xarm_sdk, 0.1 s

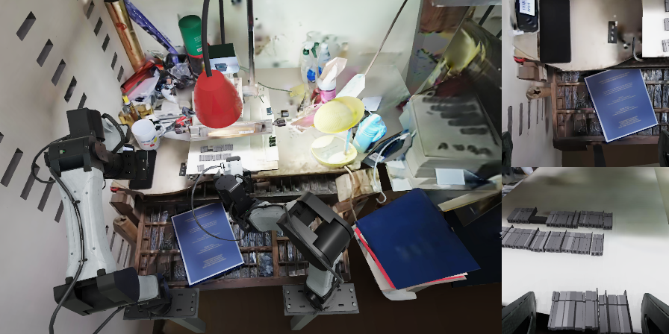R 374 26 15, 92 18 -36, 18 -98 -2, 69. L 278 277 198, 46 2 -89, 0 -100 -2, 98. Camera -152 -46 850, 54 1 -84, -2 -100 -2
right.set_servo_cartesian([373.6, 25.9, 14.6, -176.1, -69.1, 6.6])
right.set_gripper_position(596)
left.set_servo_cartesian([277.9, 277.3, 198.3, -178.7, -27.2, -0.3])
left.set_gripper_position(850)

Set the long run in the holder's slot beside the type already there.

right.set_servo_cartesian([372.5, 25.1, 12.5, -176.8, -68.5, 7.5])
right.set_gripper_position(588)
